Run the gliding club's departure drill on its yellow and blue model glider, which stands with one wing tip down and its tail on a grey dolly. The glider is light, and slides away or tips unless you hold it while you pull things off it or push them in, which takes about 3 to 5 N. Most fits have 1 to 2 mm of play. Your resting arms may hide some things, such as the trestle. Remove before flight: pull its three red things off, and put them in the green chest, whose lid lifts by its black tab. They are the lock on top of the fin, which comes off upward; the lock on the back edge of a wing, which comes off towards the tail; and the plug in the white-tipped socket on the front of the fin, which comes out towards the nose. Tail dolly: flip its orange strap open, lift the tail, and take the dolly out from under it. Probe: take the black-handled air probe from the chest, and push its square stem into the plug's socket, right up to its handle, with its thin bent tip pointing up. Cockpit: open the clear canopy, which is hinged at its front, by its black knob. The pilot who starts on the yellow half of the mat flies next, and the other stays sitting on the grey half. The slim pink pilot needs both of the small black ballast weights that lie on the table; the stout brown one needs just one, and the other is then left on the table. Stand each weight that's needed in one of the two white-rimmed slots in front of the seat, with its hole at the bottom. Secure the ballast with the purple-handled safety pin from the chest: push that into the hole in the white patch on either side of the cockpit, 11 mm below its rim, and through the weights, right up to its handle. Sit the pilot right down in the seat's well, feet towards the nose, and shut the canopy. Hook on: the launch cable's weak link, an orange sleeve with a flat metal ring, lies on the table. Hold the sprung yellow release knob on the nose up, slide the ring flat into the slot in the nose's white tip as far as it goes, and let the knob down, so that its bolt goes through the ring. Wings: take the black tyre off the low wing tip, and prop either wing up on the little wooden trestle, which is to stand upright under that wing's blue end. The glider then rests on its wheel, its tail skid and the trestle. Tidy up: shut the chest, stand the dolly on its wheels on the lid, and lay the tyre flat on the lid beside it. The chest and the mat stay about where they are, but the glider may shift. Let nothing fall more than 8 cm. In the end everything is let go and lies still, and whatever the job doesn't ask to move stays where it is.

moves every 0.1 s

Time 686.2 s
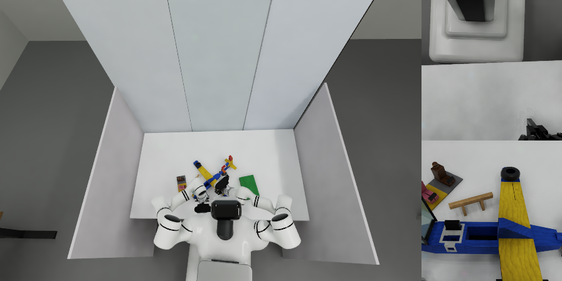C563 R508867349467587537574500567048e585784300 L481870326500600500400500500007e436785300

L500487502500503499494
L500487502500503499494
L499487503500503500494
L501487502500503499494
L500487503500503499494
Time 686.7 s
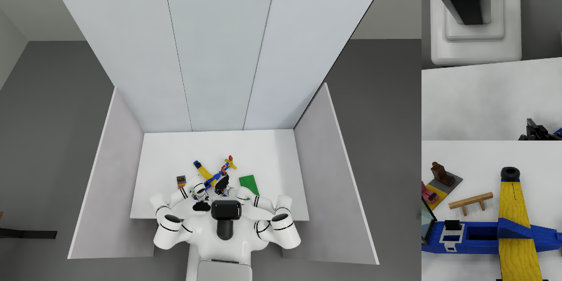C563 R508867349467587537574500567048e585784300 L481864326501600499400501506007e434783303

L500488503
L500488503500502500494
L500487502500503499494
L500487503500503499494
L500487503500503500494
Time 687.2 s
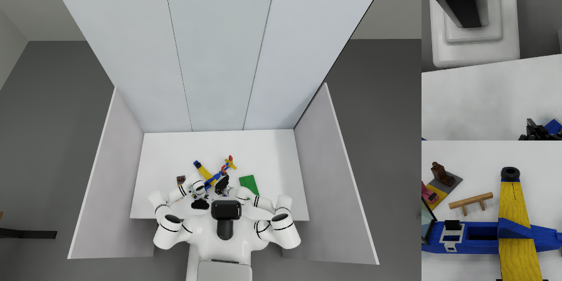C563 R508867349467587537574500567048e585784300 L481857328502600499401502510007e433781305

L500487502500503500494
L500488502500503499494
L500488503500503499494
L500487503500503499494
L500489504500504499494
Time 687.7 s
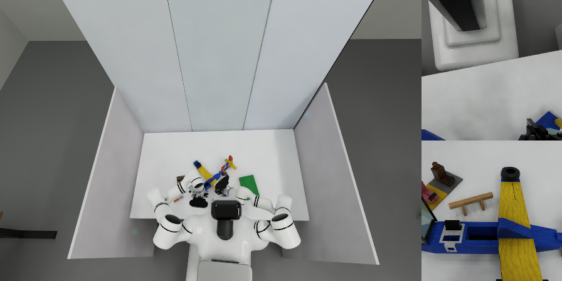C563 R508867349467587537574500567048e585784300 L481851329503600498401504516007e432778308

L499491505500506499494
L499494508499510499494
L498498511499512498494
L498500513499512497494
L498500513499513497494
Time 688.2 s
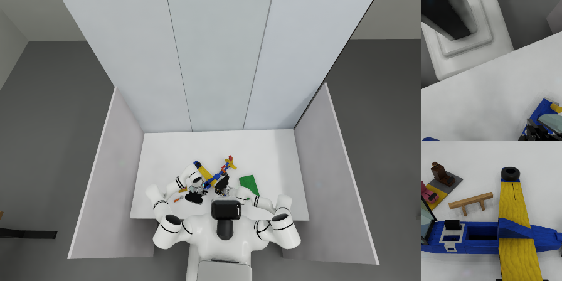C563 R508867349467587537574500567048e585784300 L480849334507600495407508536007e431774312

L498499513499513497494
L498499513499512497494
L498500513499512498494
L499500512499513498494
L499502511499511498494
